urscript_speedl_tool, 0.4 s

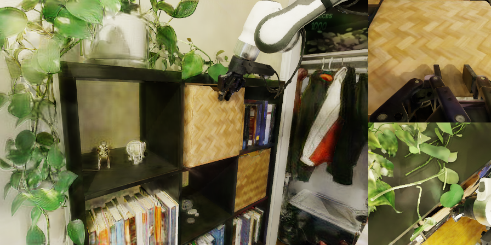R 164 37 776, -27 89 35, -82 -2 -58, 35. Camera 319, 1 18 98, 100 -3 0

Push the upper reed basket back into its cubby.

speedl(in_tool([0.017, -0.001, -0.071, 0.00, -0.01, -0.01]), a=5)
rq_move(1)
